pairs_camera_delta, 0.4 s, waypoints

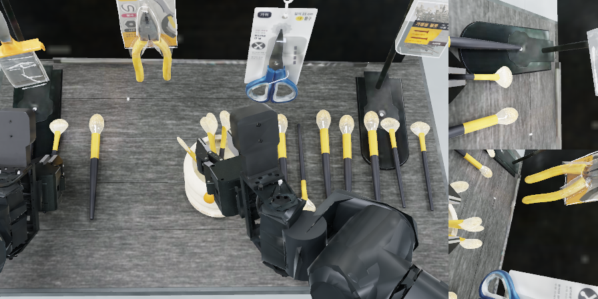R -8 -4 832, -36 -46 81, 93 -27 26, 36. L -276 25 943, 0 -30 96, 100 3 1, 7. Camera 875, 3 -47 -88

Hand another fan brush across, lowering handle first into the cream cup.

R: position x=-5 y=+15 z=-82 rotation rx=-11.6 ry=-15.8 rz=-0.8 grip=+1 | L: position x=+74 y=+11 z=-113 rotation rx=+18.5 ry=+9.5 rz=+6.4 grip=-7
